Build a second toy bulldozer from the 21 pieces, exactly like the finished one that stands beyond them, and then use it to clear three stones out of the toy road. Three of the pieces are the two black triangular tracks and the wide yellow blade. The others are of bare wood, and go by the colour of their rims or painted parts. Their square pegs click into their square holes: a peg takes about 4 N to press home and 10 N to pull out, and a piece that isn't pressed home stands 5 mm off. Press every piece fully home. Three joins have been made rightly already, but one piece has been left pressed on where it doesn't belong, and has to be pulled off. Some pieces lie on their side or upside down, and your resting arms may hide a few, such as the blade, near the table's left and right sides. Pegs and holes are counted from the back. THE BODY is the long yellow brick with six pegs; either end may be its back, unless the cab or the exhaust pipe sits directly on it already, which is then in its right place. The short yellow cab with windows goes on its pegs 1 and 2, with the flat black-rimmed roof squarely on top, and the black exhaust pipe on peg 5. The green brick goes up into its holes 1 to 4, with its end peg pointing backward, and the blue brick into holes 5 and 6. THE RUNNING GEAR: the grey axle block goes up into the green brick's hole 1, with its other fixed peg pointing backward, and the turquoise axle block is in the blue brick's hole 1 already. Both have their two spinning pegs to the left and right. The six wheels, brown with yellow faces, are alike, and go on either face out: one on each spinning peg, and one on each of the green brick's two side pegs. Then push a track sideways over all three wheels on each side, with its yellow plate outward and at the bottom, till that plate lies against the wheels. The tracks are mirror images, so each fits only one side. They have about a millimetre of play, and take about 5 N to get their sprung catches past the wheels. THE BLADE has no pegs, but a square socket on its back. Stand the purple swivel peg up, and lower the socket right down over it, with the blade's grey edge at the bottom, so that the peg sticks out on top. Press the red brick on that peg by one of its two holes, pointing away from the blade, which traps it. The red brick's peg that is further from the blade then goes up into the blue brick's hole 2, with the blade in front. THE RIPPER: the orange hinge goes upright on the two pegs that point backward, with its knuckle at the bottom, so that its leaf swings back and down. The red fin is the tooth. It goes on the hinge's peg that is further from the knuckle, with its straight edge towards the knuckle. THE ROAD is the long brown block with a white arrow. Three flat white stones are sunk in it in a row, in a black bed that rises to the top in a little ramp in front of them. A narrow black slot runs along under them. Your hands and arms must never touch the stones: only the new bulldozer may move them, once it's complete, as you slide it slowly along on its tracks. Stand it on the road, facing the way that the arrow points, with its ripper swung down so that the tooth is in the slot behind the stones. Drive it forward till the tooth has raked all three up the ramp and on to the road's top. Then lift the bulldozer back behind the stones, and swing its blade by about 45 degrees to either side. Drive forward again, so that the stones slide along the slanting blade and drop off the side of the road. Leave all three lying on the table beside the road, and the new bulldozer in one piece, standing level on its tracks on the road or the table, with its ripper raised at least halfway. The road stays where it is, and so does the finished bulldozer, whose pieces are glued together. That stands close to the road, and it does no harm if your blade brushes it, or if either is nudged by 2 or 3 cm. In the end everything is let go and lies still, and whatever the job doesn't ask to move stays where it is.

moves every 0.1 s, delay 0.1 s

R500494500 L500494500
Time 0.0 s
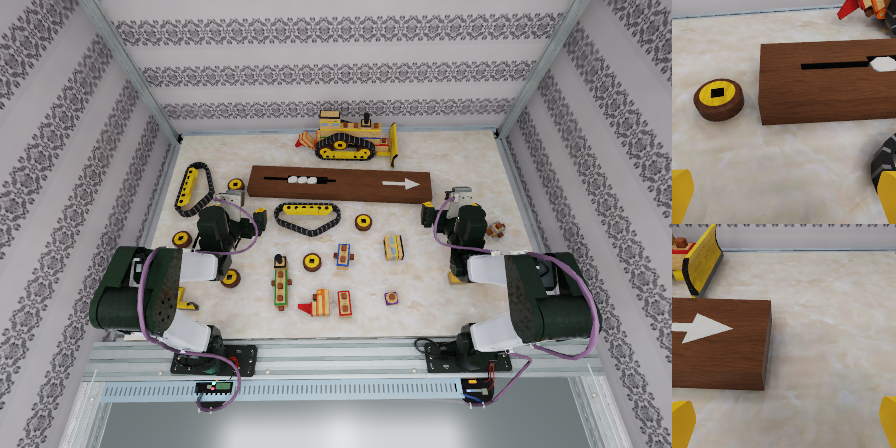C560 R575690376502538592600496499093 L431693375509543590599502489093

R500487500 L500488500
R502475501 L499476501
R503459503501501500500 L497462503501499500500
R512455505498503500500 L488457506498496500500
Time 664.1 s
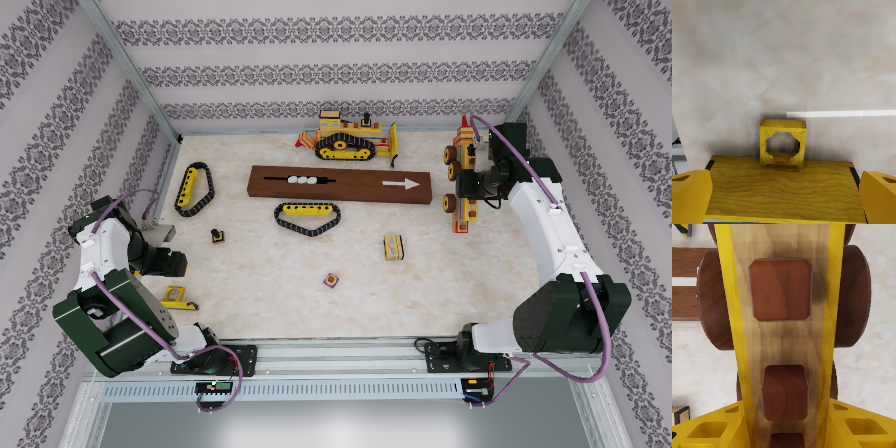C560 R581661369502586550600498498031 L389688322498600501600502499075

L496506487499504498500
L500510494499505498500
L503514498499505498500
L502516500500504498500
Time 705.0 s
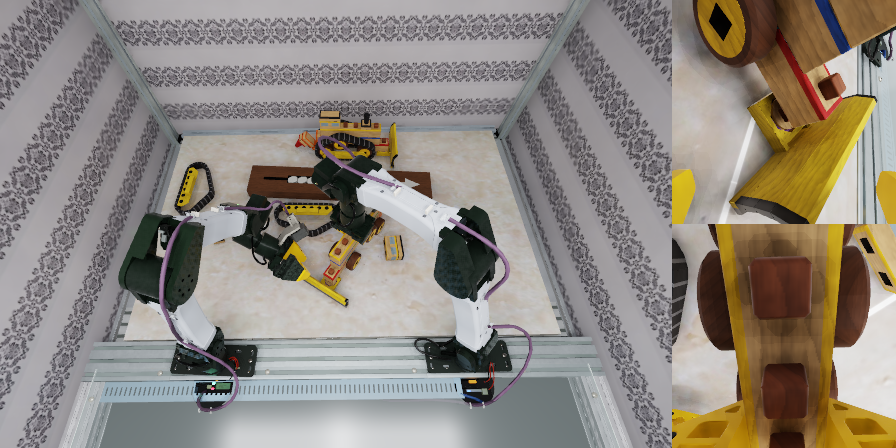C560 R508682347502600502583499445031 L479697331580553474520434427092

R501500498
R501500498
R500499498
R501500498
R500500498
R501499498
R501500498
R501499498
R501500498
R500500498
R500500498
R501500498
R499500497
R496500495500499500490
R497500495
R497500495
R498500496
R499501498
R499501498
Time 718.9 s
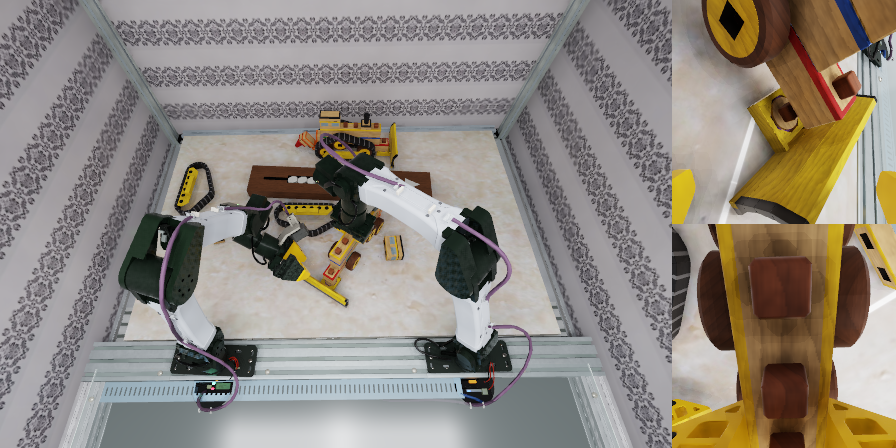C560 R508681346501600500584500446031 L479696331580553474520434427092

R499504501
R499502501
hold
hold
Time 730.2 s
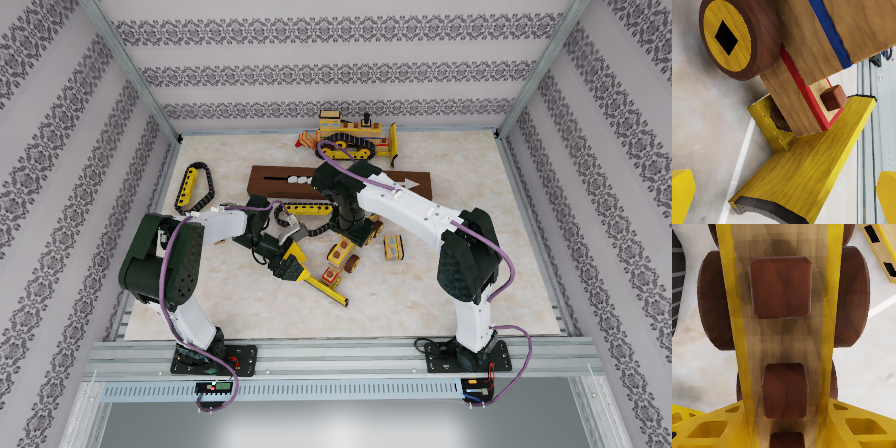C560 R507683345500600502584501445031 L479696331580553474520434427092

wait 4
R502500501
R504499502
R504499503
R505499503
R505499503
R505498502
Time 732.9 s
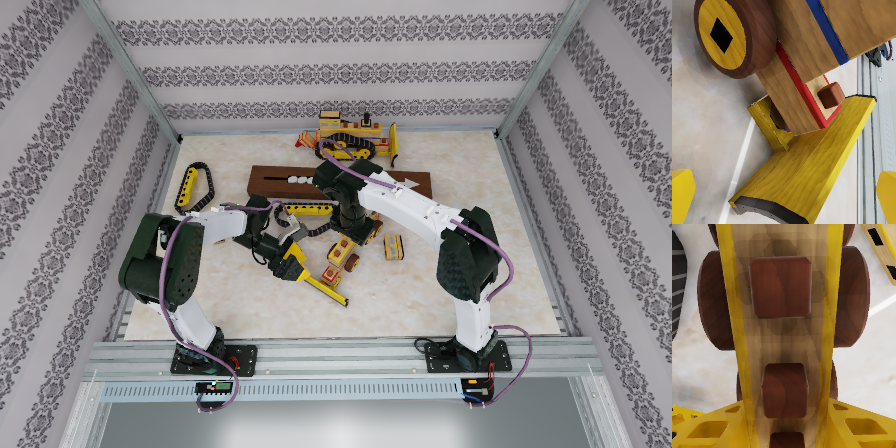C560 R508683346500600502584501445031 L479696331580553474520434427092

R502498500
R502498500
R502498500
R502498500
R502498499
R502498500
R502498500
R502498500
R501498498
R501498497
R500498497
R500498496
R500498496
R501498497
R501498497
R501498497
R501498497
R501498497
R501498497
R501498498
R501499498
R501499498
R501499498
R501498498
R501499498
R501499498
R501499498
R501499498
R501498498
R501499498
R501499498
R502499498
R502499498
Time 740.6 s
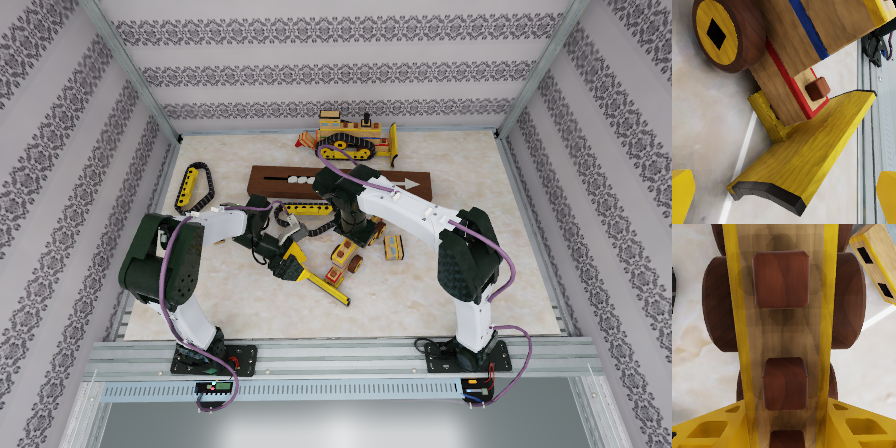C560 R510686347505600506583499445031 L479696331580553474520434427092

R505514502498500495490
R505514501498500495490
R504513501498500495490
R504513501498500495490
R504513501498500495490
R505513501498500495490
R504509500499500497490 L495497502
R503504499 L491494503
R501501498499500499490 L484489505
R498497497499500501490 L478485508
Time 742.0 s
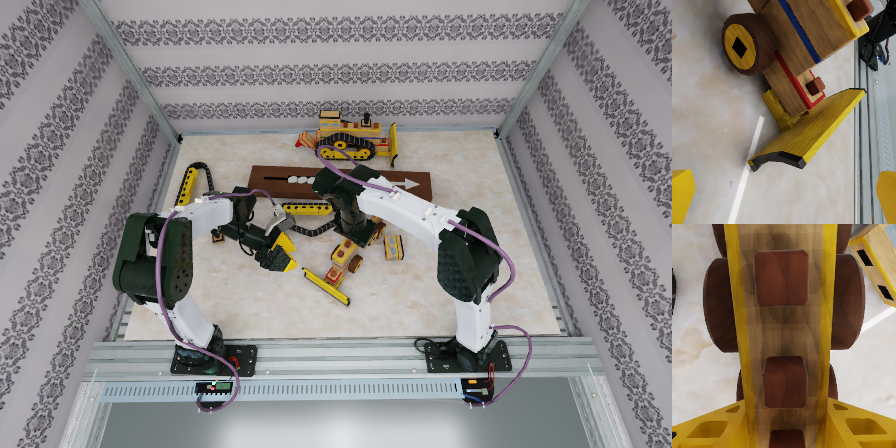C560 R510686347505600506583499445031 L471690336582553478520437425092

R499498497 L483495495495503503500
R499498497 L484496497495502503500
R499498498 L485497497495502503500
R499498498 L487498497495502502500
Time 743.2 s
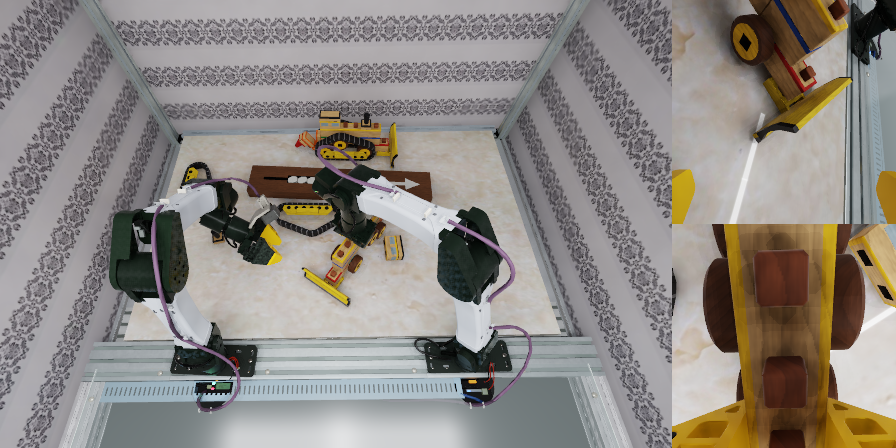C560 R510686347505600506583499445031 L463685338581553477519437425092

R499498498 L495502497495501502500
R499498498 L495502497495501502500
R499498498 L495502497495501502500
R499498498 L495502497495501502500
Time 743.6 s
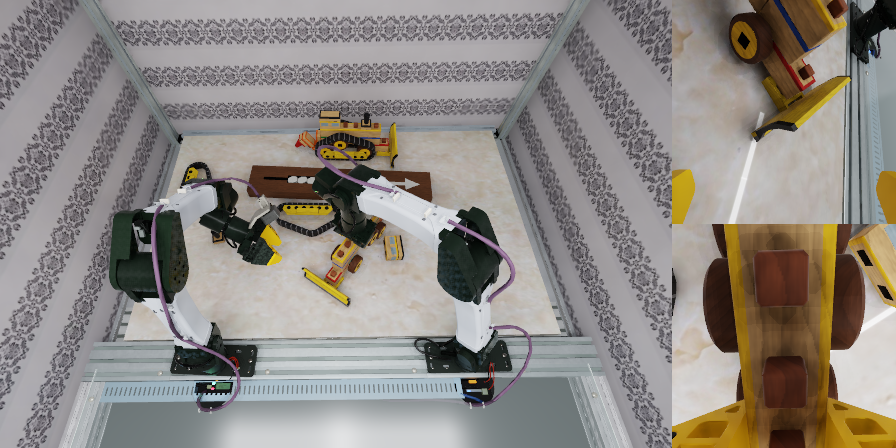C560 R510686347505600506583499445031 L463685337581553476519437425092

R499498498 L496503498495501502500
R499498498 L495503498495501502500
R499498498 L495503498495501502500
R499498498 L495502497495500502500
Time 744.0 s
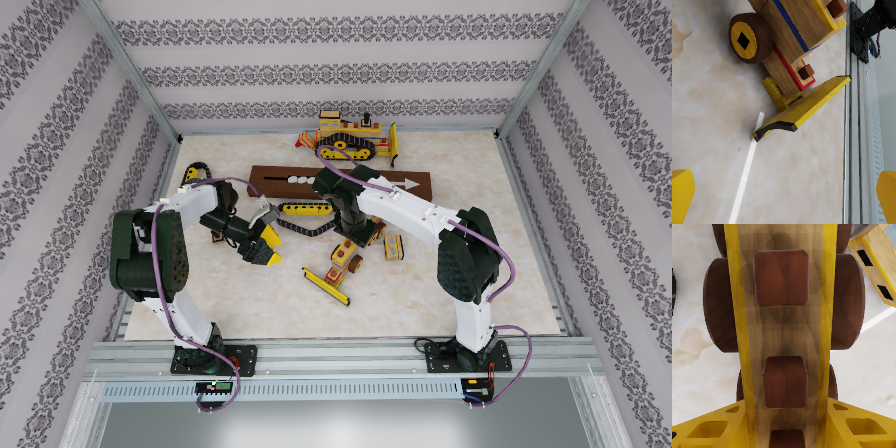C560 R510686347505600506583499445031 L463685337581553476519437424092

R499498498 L495502497495500502500
R499498498 L496502497495500502500
R499498498 L496502497495500502500
R499498498 L495502497495500502500
R499498498 L495502497495500502500
R499498498 L495502497495500502500
R499498498 L495502497495500502500
R499498498 L496502497495500502500
R499498498 L496502498495501502500
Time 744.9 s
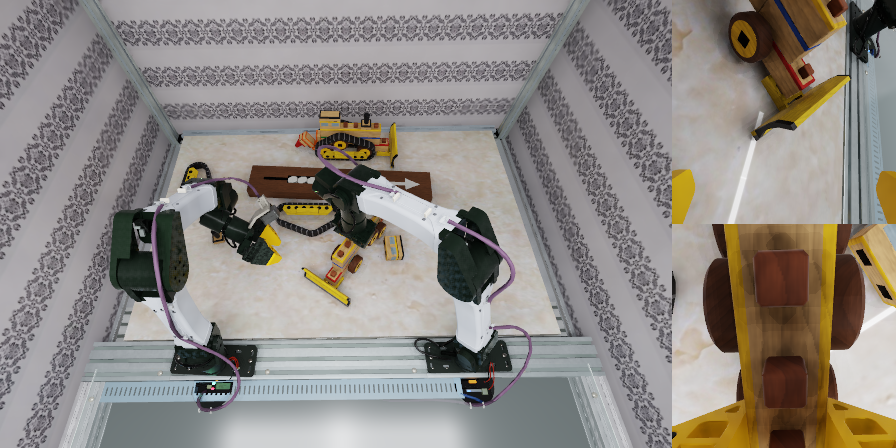C560 R510686347506600506583499444031 L462685337581553476519436425092

R499498498 L498502498497501502500
R498498499 L498501498
R498498500 L498501498
R498498499 L499501498
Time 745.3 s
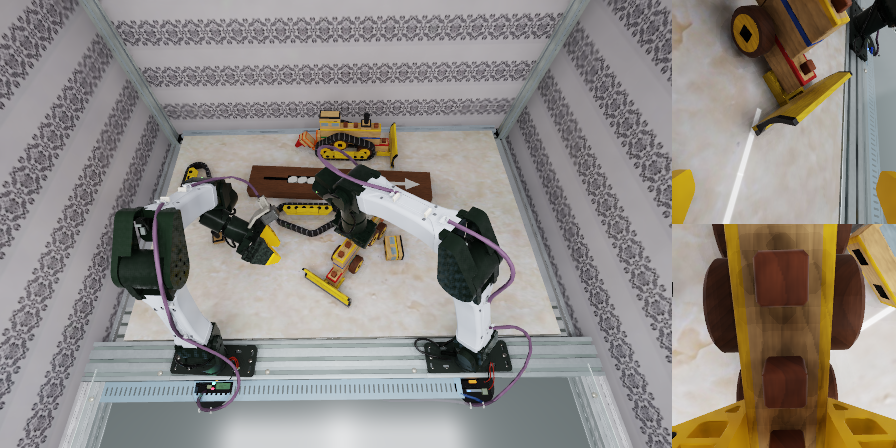C560 R511686346506600506583498444031 L462685337581553475520435426092

R497498500 L499500498
R497499500 L499500498
R496499501 L499500498
R497491500 L499502502499503503460
R497483500 L500503506501505506460
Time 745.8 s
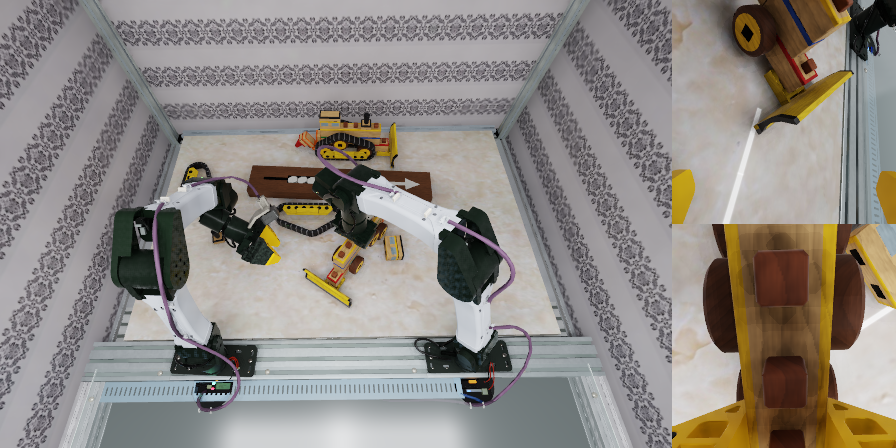C560 R511686346507600505583497444031 L462685337580554474520435426073

R497469500501500503490 L501505513503509510475
R495459500502500505490 L502507515504511513494
R496465500502500505490 L503507509502510511500
R501465492503499506490 L503507507502509511500
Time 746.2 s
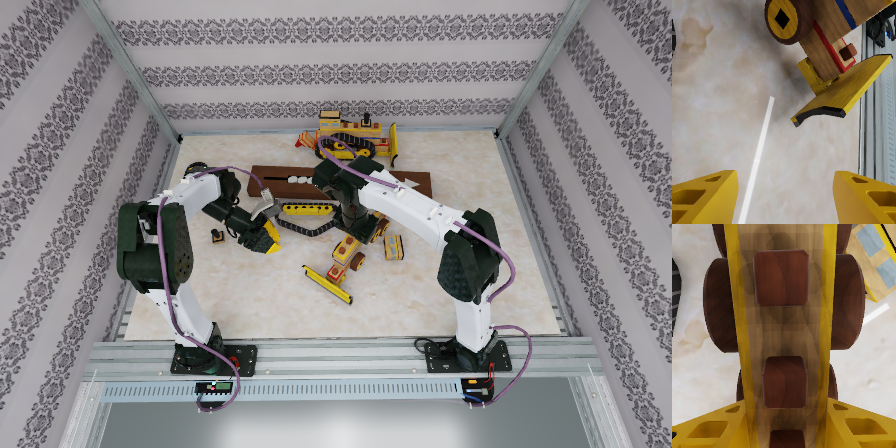C560 R511677346506600506583498444031 L462686344573563473519443420047

R507463485504499508490 L502508507501509512500
R509456481506499511490 L502507510502509512500
R514455473509498515490 L504508513503510514500
R519463467510498518490 L504508515504510515500
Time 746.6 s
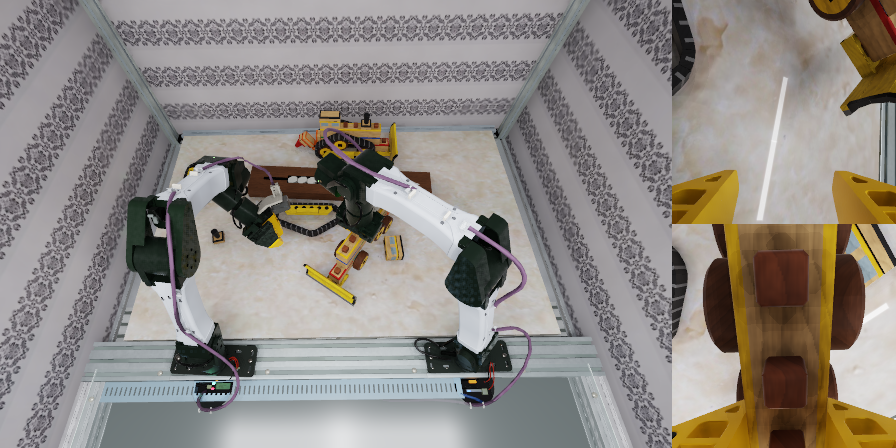C560 R515668342503600509584502445031 L463687348564571470517449416047

R514476472508498516490 L503507512503508513500
R504492482508498517490 L503507513504509515500
R495504490509498518490 L503508515505509517500
R491514494509498517490 L506507521507510518500
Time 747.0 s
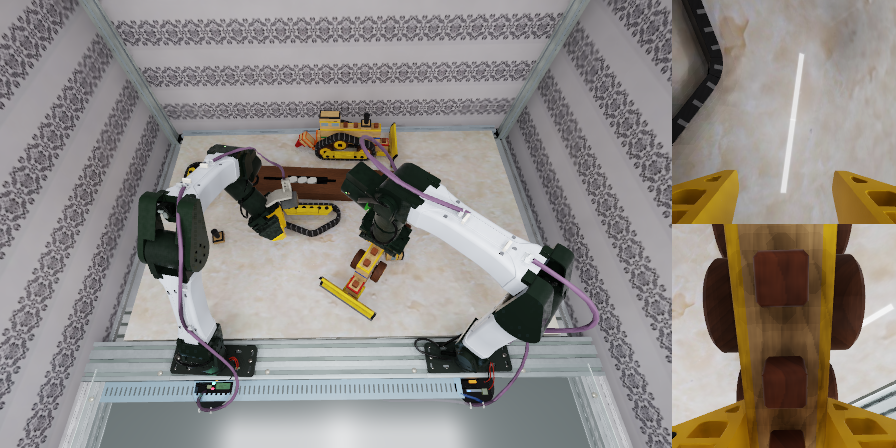C560 R524665331499599512584507446031 L464687353553580470515457411047

R487512497509498517490 L507507523508511519500
R481502505509498517490 L507506524509510520500
R477494511509499517490 L506506524510509520500
R476490513508499516490 L507505523511509520500
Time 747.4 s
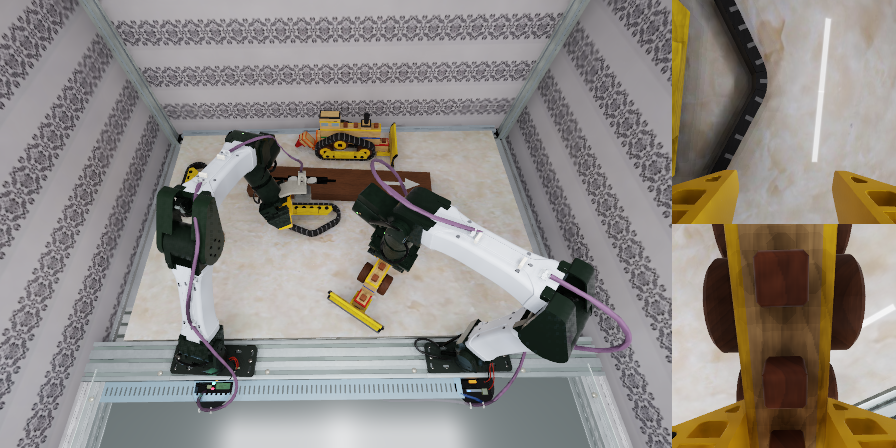C560 R528671327497599513584509447031 L467687362536590475510470405047

R478490511507499515490 L508504524512508520500
R480490509507499514490 L509502525513508520500
R481490508506499513490 L510501525513507519500
R482490508506499513490 L506503517509504515500
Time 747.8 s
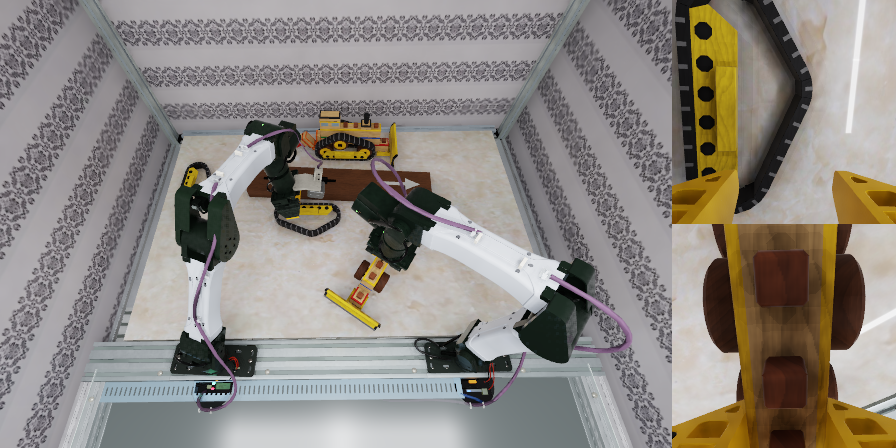C560 R527671328495599514584512447031 L472686372517598487502487401047

R482490508506499513490 L505503515508503514500
R482490508506499513490 L504503514508502513500
R482490508506499513490 L507502516509502512500
R482490508506499513490 L506503510507502509500
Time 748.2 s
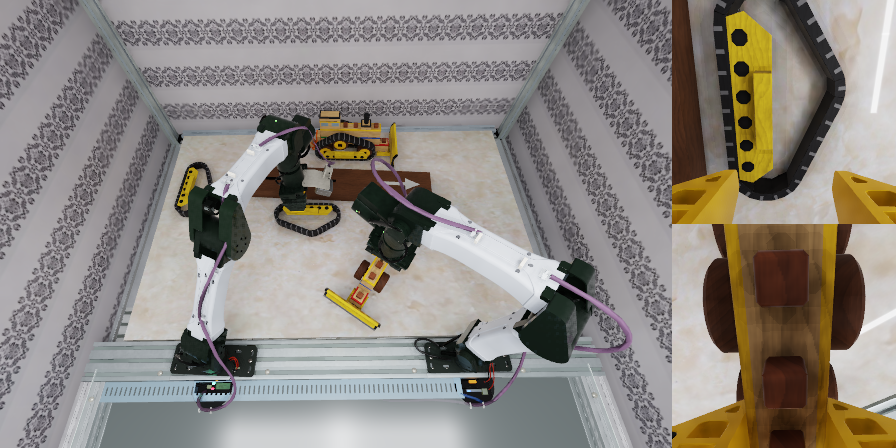C560 R527671328495599514584512447031 L474685376507600495499496400047

R482490508506499513490 L504508506505501507500
R483491508506499512490 L501512505503499505500
R485493508505499510490 L502515505503499504500
R487496508504500507490 L503517505503499504500
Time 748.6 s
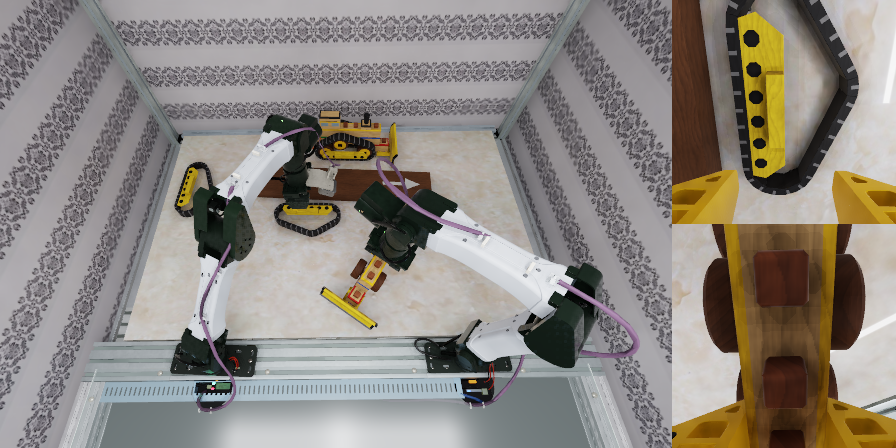C560 R525669327488598516583519448031 L474685376502600497498497400047

R489498508503500505490 L505518507504499503500
R490498508503500505490 L507516509505500502500
R490498508504500505490 L508514510505500501500
R490498508504500505490 L508510510505500501500
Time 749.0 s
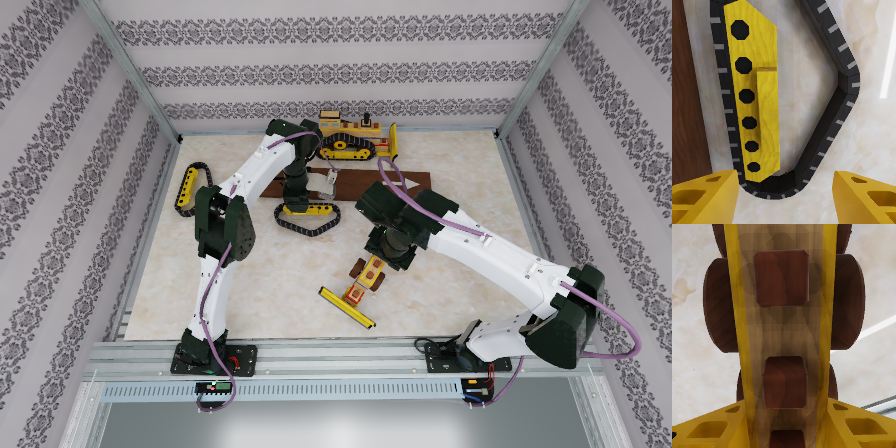C560 R525669327488598516583519448031 L474688376500600496498496400047

R490498508504500505490 L507509509505500501500
R490497509504500505490 L507509508504500501500
R490497509504500505490 L507509508504500501500
R491497508503500504490 L507509507504500501500
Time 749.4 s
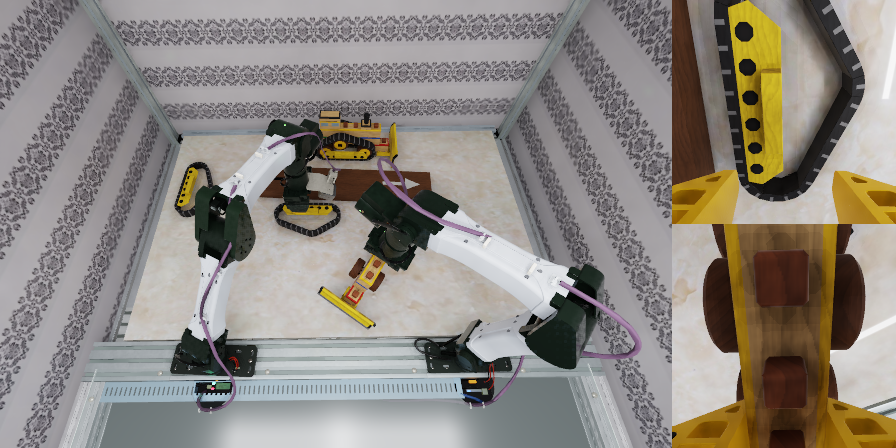C560 R524670328487598516583520448031 L474688376500600497498497400047

R492497507503500504490 L507509507504500501500
R493498506503500504490 L507509507504500501500
R493497506503500504490 L507509507504500501500
R493497506503500504490 L507509507504499501500
R493497506503500503490 L506508506503499501500
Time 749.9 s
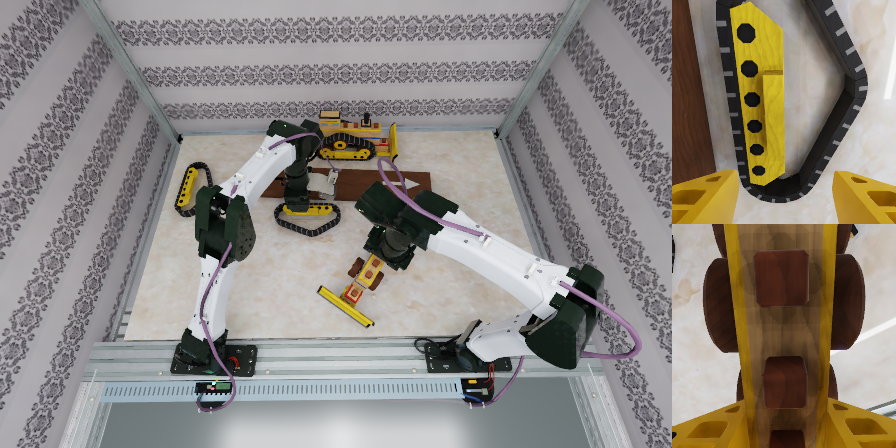C560 R524670328487598517583520448031 L474689377500600498497498400047

R493497506503500503490 L504506505
R493497506503500504490 L501505505
R493497506503500504490 L501505504
R493497506503500503490 L501505504
R493497506503500503490 L501504504
R493497506503500503490 L501504504
R493497506502500503490 L501504504
R493497506503500503490 L501504504
R493497506502500503490 L501504504
R493497506502500503490 L501504504
R494497505502500503490 L501504504
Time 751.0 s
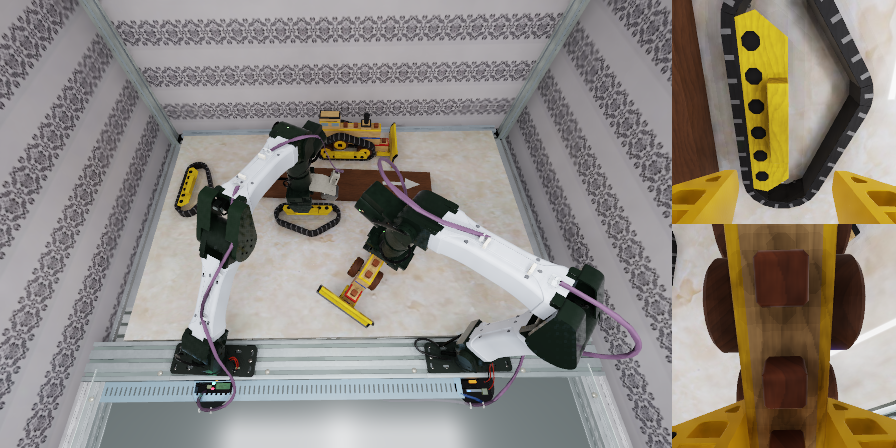C560 R524670328486598517583521448031 L475690377500600499497499400047

R494497505502500503490 L501504504
R493497505502500503490 L501504504
R494497505502500503490 L501502503
R494497505502500503490 L501500502
R494497505502500503490 L501499501
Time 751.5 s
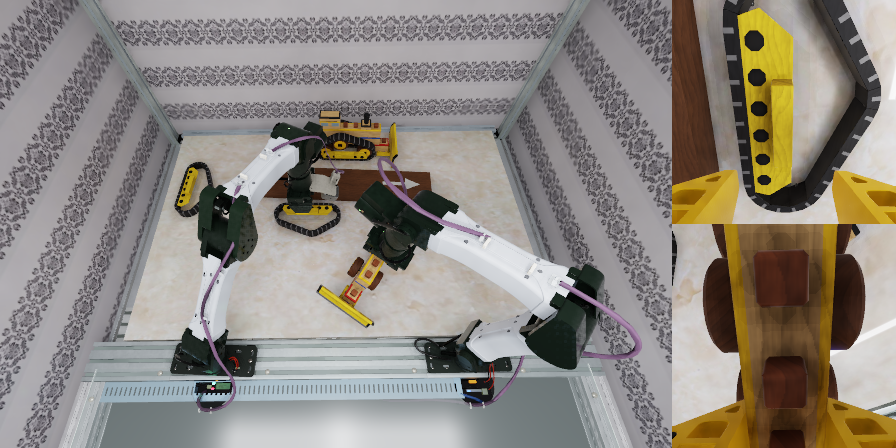C560 R524670328486598517583521448031 L475691378499600499498499400047

R494497505502500503490
R494497505502500503490 L503510501
R494497505502500503490 L504520501500499500500
R495498504 L504520501
R497498503 L503521501
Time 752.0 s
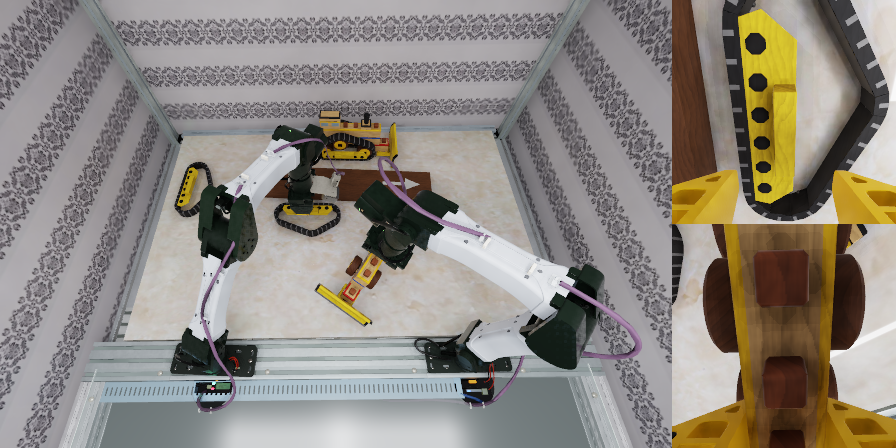C560 R523669329484597518583523449031 L476695378499600499499499400047

R498499502 L503519502
R499499502 L501518500
R499499502 L502515501
R499499501 L502512501
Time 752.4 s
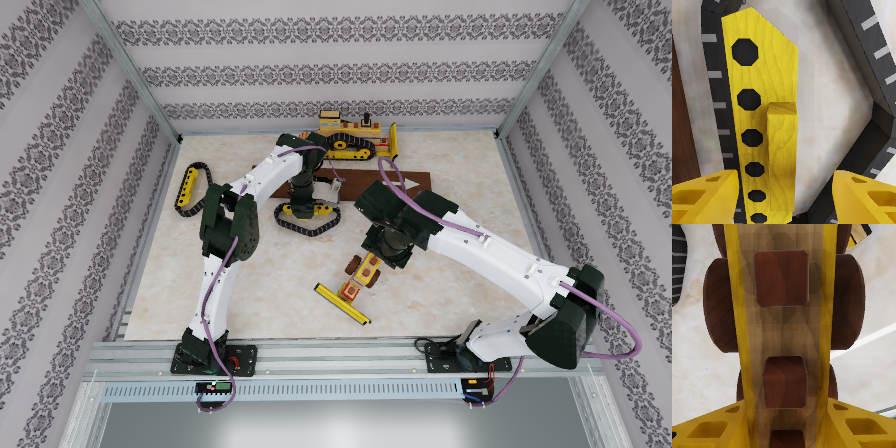C560 R523669329484597519583524449031 L476701378499600499499499400047

R499499502 L502510502
R499499501 L502510501
R499499502 L501510500
R499499502 L501508499
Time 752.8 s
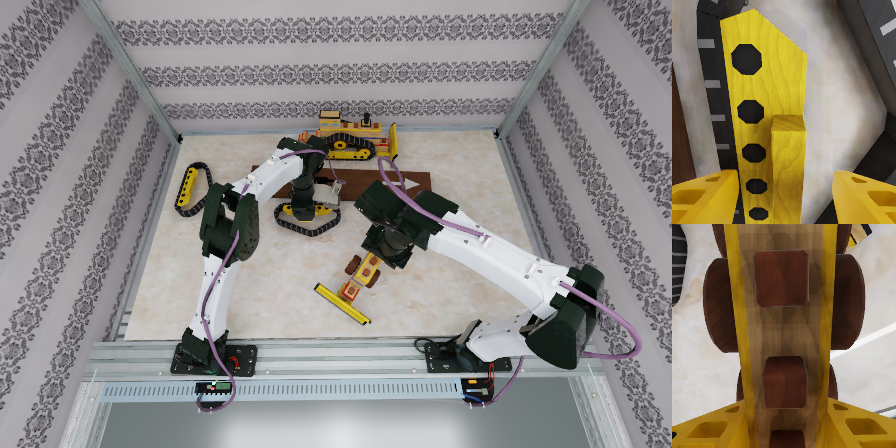C560 R523669329484597519583524449031 L476703379499600500499500400047

R499499502 L501506499
R499499502 L500500499
R499499502 L500497498
R499499501 L500497498
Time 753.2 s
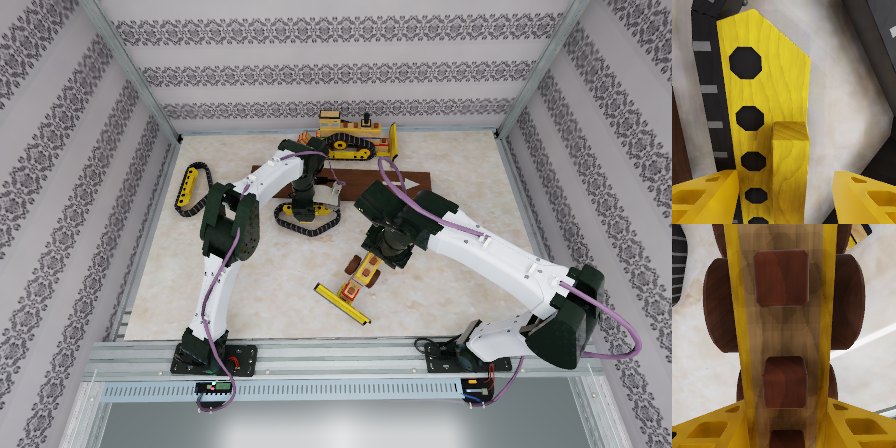C560 R522669329484597519583524449031 L476704379499600500499500400047

L500497498
L500497498
L500497498
L500497498
L500497498
L500497498
L499497498
L499497498
L499497498
L499497498
L499497498
L499497498
L499497498
L499497498
L499497498
L499497498
L499497499
L500498499
L500497500
L500497500
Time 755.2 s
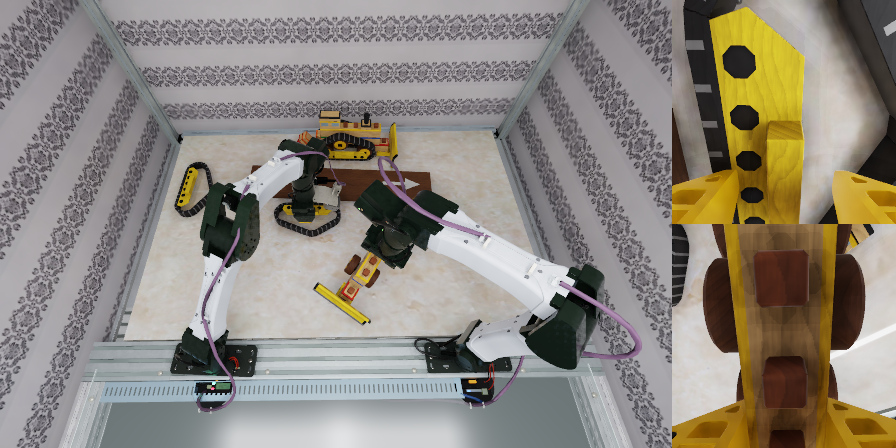C560 R522669329484597519583524449031 L476704378499600499499499400047

L500498500
L500498500
L500497500
L500497500
L500498500500501500460
L500498500500501500460
L500497501500501500474
L501497501501500499487
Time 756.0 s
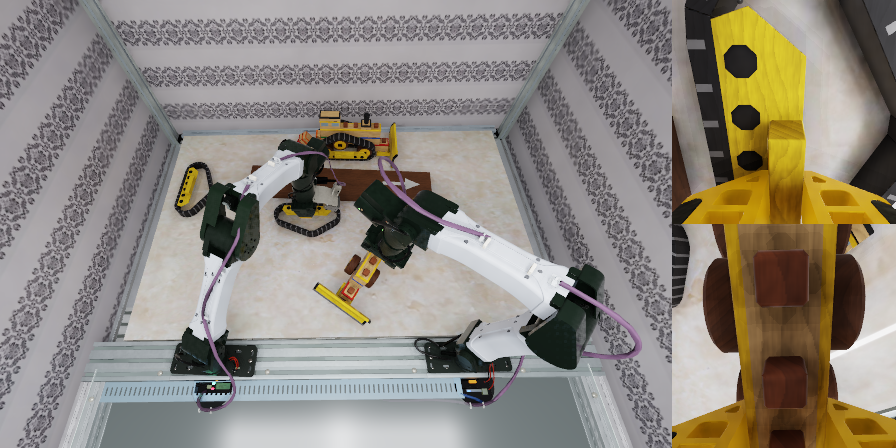C560 R522669329484597519583524449031 L476704378499600499499499400014

L501497501501500499487
L501498501501501499487
L501498501
L501498501
L501498501
L501498501
L501498501
L501498501
L501498501
L501498501
L501498501
L501498501
L501498501
L501498501
L500498501
L500498501
L501498501
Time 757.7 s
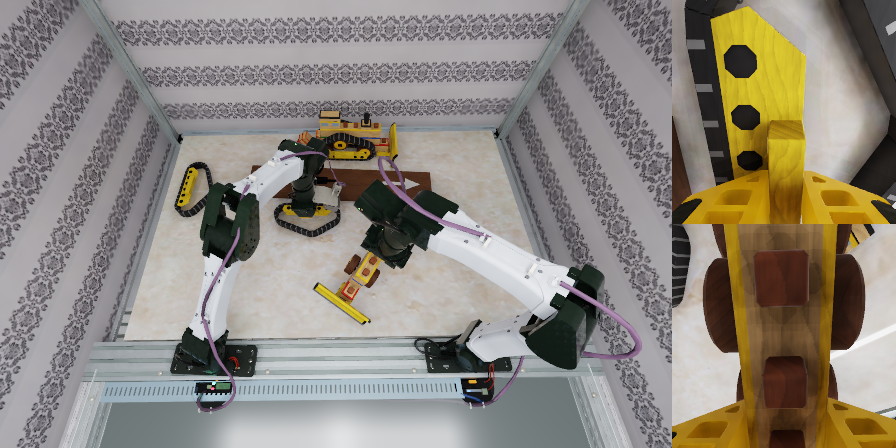C560 R522669329483597519582524449031 L476704378499600499499499400014

L501498501
L500498501
L501498501
L501498501
L500498501
L500498501
L501498501
L501498501
L500498501
L500498501
R500498501504499498490 L500498501
R501496502508498496490 L500498501
R501492503514497493490 L500490501
R503488505519497491490 L500483501
R505484507523498491490 L501468501
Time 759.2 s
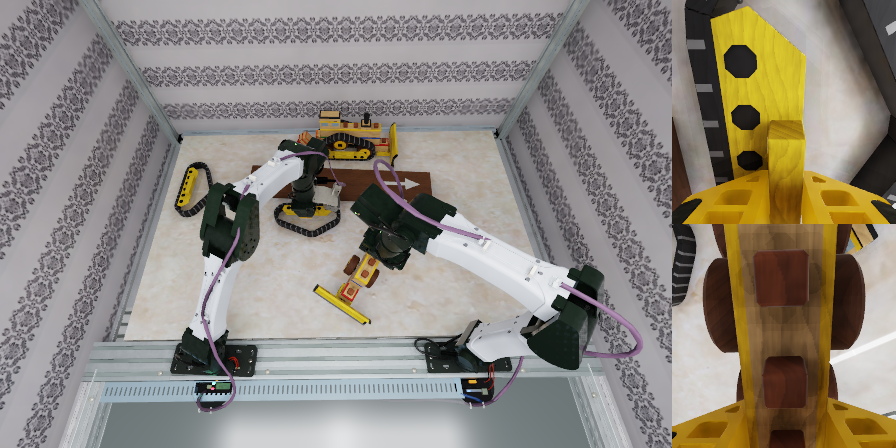C560 R521668328485596524585525453031 L476704378499600499499499400014

R507482510525499490490 L502453501501499498490
R509487511520501492490 L502457501
R509488511520502492490 L504458498502497495490
R509488511520502492490 L506457495502495492490
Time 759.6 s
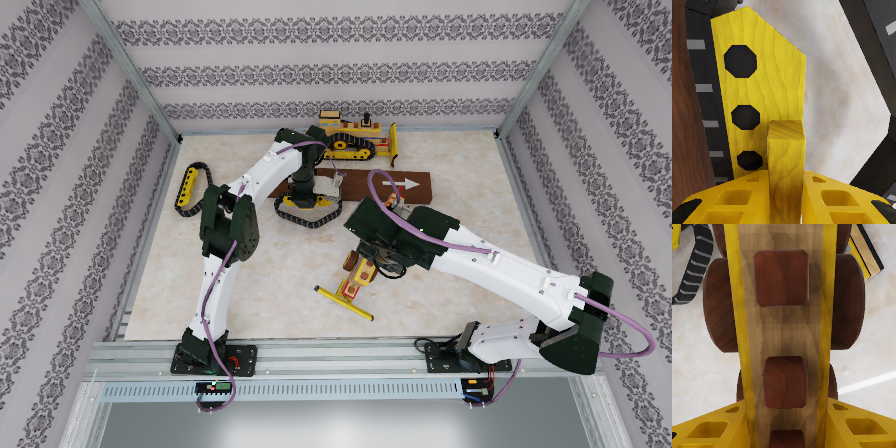C560 R521663328488591541588529462031 L477694380501600503498503400014

R508487510521502492490 L509454497503494489490
R509484510522502492490 L514445501506492485490
R510482511524503492490 L516442501508492482490
R510483511523503492490 L515449500507492483490
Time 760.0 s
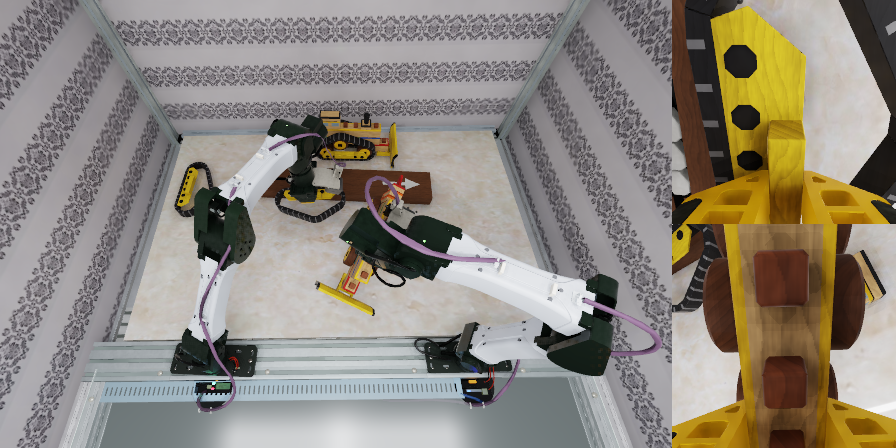C560 R520658328489584553590531469031 L480682380511599508502508400014

R510481511524503493490 L515449499506492482490
R511479510525504493490 L516450501506492481490
R511481510524504494490 L516454503506493482490
R511478509526505494490 L518450501506492479490
